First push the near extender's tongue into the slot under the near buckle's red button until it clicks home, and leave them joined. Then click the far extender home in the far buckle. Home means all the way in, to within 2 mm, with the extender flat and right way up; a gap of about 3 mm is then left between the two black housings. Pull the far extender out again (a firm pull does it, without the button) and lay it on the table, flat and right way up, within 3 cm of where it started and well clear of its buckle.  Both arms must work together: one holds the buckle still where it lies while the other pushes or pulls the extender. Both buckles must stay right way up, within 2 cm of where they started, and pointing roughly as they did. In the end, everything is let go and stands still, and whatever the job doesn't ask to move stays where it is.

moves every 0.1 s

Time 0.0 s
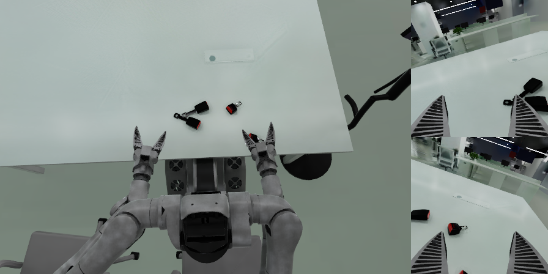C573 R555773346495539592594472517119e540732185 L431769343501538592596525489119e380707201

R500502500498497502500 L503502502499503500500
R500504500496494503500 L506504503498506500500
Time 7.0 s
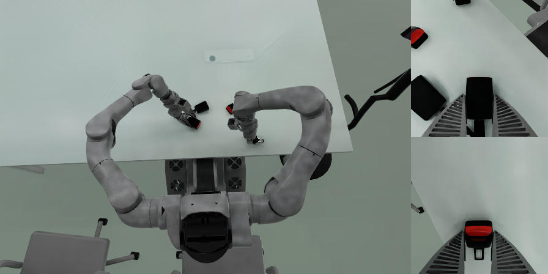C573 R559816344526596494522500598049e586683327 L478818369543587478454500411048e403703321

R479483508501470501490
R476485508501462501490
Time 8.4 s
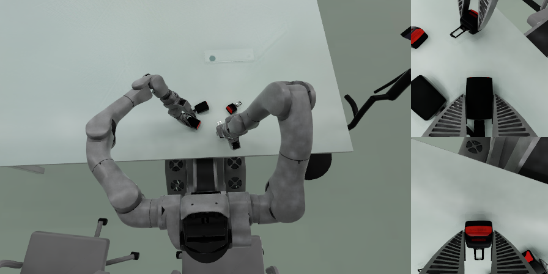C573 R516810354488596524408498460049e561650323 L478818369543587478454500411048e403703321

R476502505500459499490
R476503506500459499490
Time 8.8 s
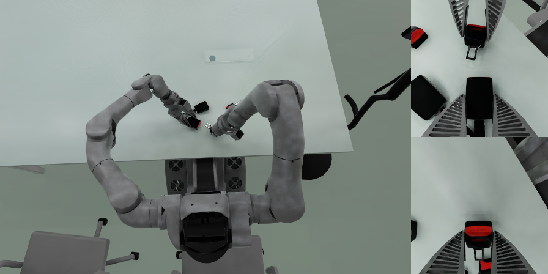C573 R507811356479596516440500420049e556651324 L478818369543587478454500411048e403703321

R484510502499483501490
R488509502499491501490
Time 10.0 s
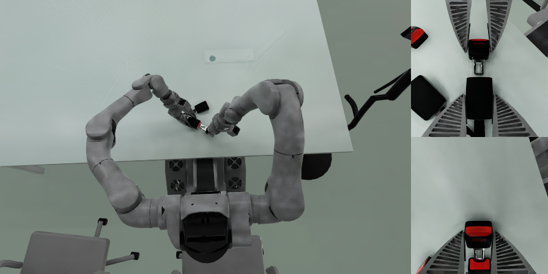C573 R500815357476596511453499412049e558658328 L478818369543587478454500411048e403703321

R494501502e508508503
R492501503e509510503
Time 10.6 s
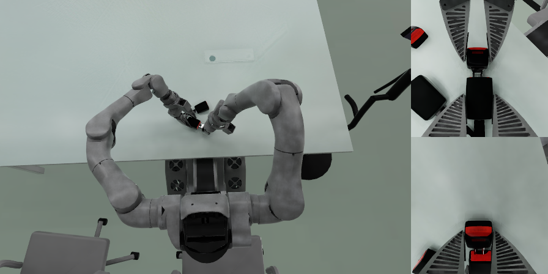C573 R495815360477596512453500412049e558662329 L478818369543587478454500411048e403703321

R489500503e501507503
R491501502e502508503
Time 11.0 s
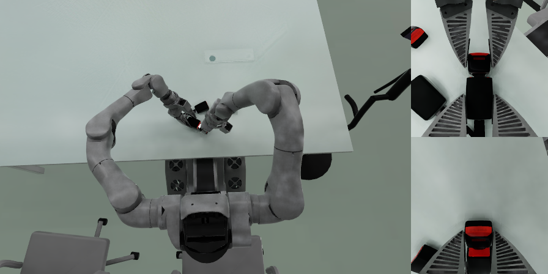C573 R492816361477597511453499412049e557664330 L478818369543587478454500411048e403703321

R493500504
R494500503
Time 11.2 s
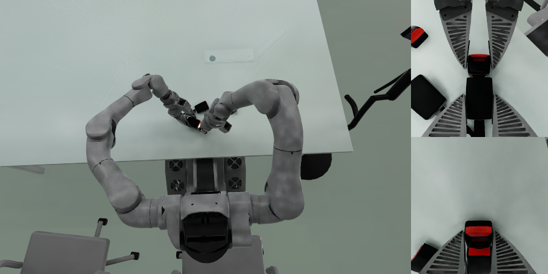C573 R491816361477597511453499412049e556665331 L477818370543588478454500411048e403703321

R494499503
R495499503
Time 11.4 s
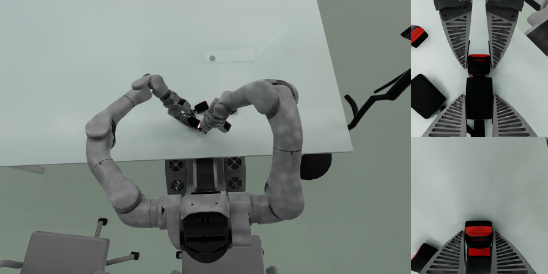C573 R491816362477597511453499412049e556665331 L477818370543588478454500411048e403703321

R495499502
R495499502
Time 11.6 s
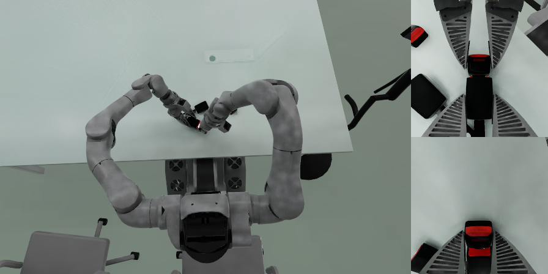C573 R491816362477597511453499412049e556665331 L477818370543588478454500411048e403703321

R495499502
R495499502
R495498502
R495498502
R495498502
R495498502
R496498502
R496498502
R495498502
R495499502
R495499503
R494498503
R493498503
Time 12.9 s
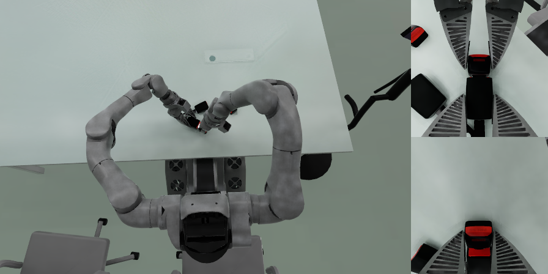C573 R491816362478597511453499412049e555665331 L477818370543588478454500411048e403703321

R492498504
R492498504
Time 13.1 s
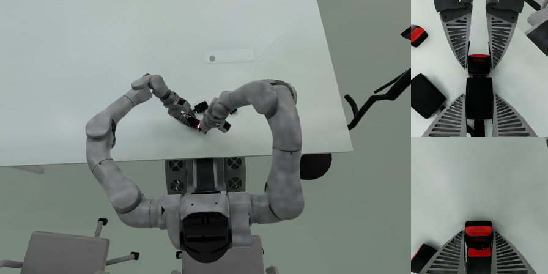C573 R491817362478597510453499412049e555665331 L477818370543588478455500411048e403703321

R493498503
R493498503
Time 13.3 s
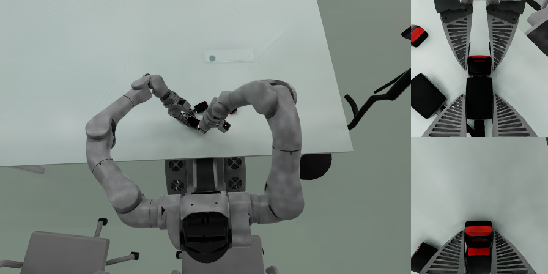C573 R490816362478597511453499412049e555665331 L477818370543588478455500411048e403703321

R494498503
R496499502
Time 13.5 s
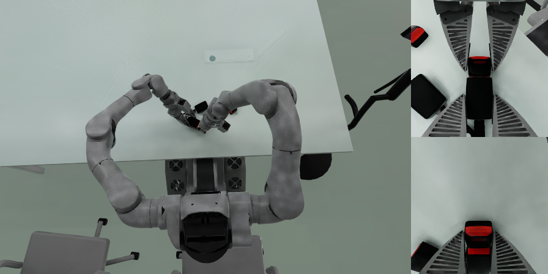C573 R490816362477597511453499412049e555665331 L477818370543588478454500411048e403703321

R496499502
R496498502
R496498502
R496499502
R496499502
R496498502
R496498502
R496499502
R496499502
R496498502501500501529 L501500500500500500529
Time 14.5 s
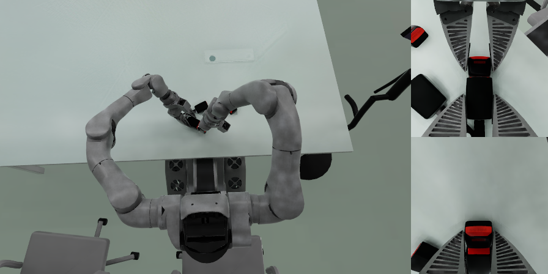C573 R490816362477597511453499412050e555665331 L477818370543588478454500411048e403703321

R496498502501500501529 L501500500500500500529
R496499502501500501526 L501500500500500500526
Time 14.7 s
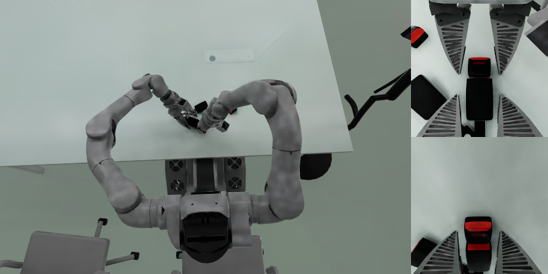C573 R488816363476596512453499412074e555665331 L478818370543588478454500411072e403703321

L500500500500499500505
hold
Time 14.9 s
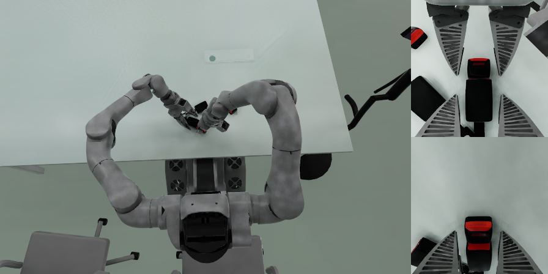C573 R488816363476596512453499412076e555665331 L478818369543587478454500411074e403703321

hold
hold
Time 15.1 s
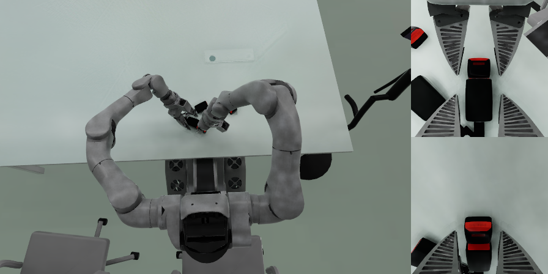C573 R488816363476596512453499412076e555665331 L478818369543587478454500411074e403703321

R501496499 L499497501
R501493500 L499493501
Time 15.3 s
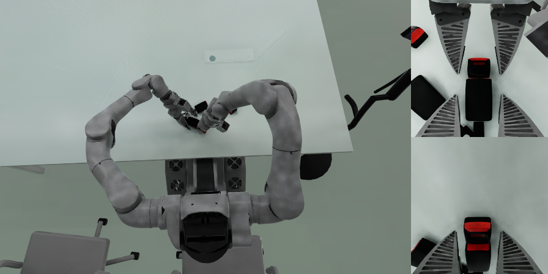C573 R488816362476596512453499412076e555665331 L478818369543587478455500411074e402703321

R503484502 L500483502
R505477503 L501475502e499480502
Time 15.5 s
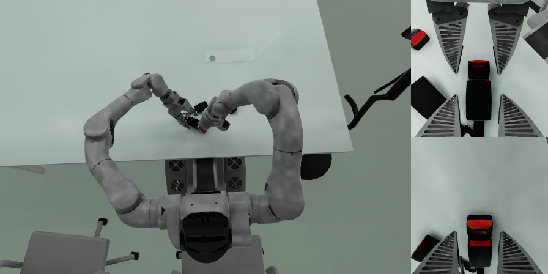C573 R489812363476596512453500412076e556662330 L478814369543587477455499411074e402700321

R513475508499496499500 L504473507500497499500e500478502
R521477513498491498500 L505473515500494499500
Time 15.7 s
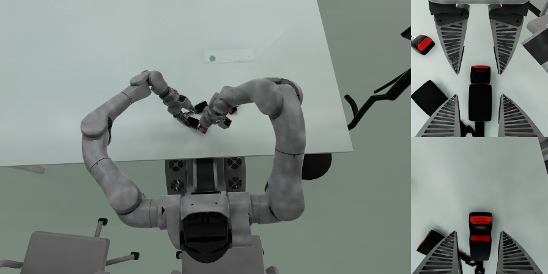C573 R491807364476597509457498410076e557659328 L479809371545587478457499410074e401696321

R535485523499482496500 L508482520499487497500
R543492527499475494500e513504500 L510491520498481495500
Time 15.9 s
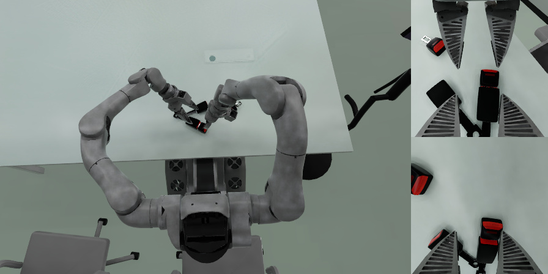C573 R498805369478597505473499404076e559658328 L481805375549585483467500405074e400695320

R544497528499470492500e512512504 L510498521498475493500
R546502527498467491500 L510502520498471492500
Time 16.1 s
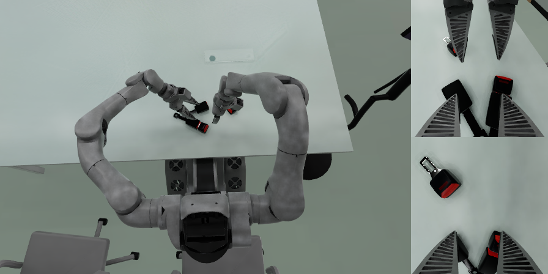C573 R505804373482598502490500400076e561659328 L483804379555583489481500402074e398696318

R544504526499466492500 L508505518499470492500
R542503526501465492500 L507505517499470492500
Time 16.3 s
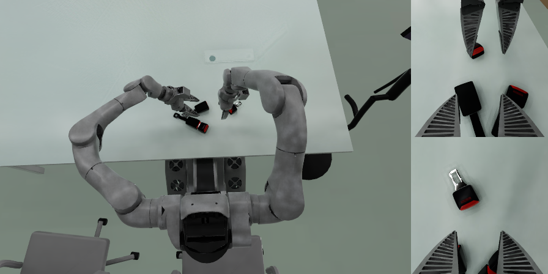C573 R516805380491600498522500402076e562663329 L486804386563578506508501400074e391698313

R537503522501468493500e514518504 L505506514499473493500
R532502518502471494500e517519503 L504507512500477494500
